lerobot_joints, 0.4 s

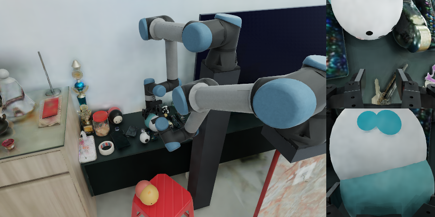R joints -253 9 87 -172 -84 175, 275 -602 201, 3 25 -97, 93 34 11, 85. L joints -254 28 41 -191 -112 2, 236 -432 208, -22 -58 -79, -95 -4 30, 38. Camera 562 623 1212, -24 -77 -59, -96 29 0
{"right_j1.pos": -253.2, "right_j2.pos": 9.0, "right_j3.pos": 87.1, "right_j4.pos": -172.5, "right_j5.pos": -84.5, "right_j6.pos": 175.4, "right_grip.pos": 99, "left_j1.pos": -254.2, "left_j2.pos": 28.5, "left_j3.pos": 40.7, "left_j4.pos": -191.0, "left_j5.pos": -111.6, "left_j6.pos": 1.8, "left_grip.pos": 44}

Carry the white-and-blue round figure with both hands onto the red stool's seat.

{"right_j1.pos": -253.9, "right_j2.pos": 9.0, "right_j3.pos": 87.6, "right_j4.pos": -169.9, "right_j5.pos": -83.6, "right_j6.pos": 174.6, "right_grip.pos": 100, "left_j1.pos": -254.2, "left_j2.pos": 28.5, "left_j3.pos": 40.7, "left_j4.pos": -191.0, "left_j5.pos": -111.6, "left_j6.pos": 1.8, "left_grip.pos": 44}
